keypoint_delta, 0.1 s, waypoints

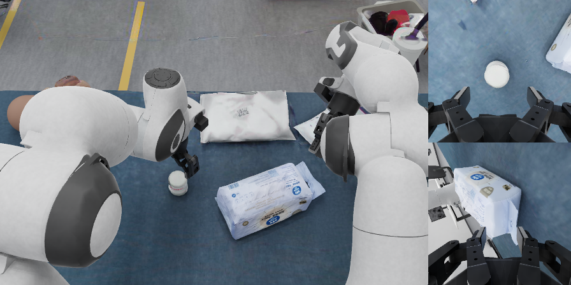R 278 958 620, -50 52 -69, 53 82 23, 44. L -97 938 559, 0 100 0, 76 0 -65, 80. Camera 1068, 0 83 56, 100 0 0

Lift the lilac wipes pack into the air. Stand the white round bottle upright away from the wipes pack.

R498518495501497498506505501 L500518504502500499495499503
